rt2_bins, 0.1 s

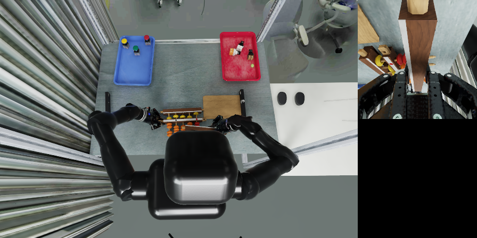R 298 -145 102, 4 54 -84, -100 9 1, 27. L 364 135 27, -1 -63 -78, 99 8 -8, 21. Camera 8 14 1247, 30 2 -96, 1 -100 -2

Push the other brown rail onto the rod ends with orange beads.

0 122 136 128 127 128 130 255 128 128 128 128 128 128 255
